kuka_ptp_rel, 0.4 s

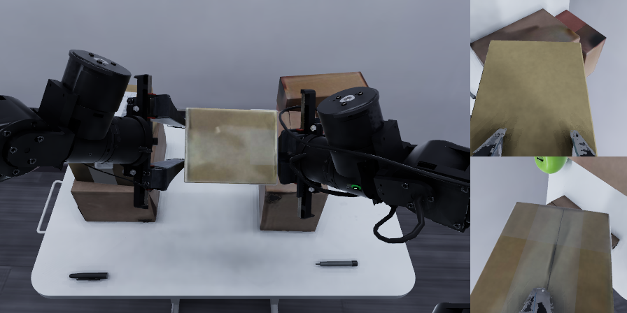R joints 48 60 43 -16 11 116, 260 -74 270, 68 49 -55, -62 -1 -78, 0. L joints -43 66 53 -25 2 -118, 260 57 279, 52 -57 -63, 76 -3 65, 44. Camera -120 -4 698, 65 -3 -76, -2 -100 2

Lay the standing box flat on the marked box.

R: PTP_REL {A1 -16.06, A2 -0.21, A3 -2.30, A4 3.76, A5 -14.78, A6 -8.33}
L: PTP_REL {A1 -3.24, A2 9.18, A3 -6.07, A4 27.14, A5 -5.58, A6 8.19}
L: GRIP(44.5)
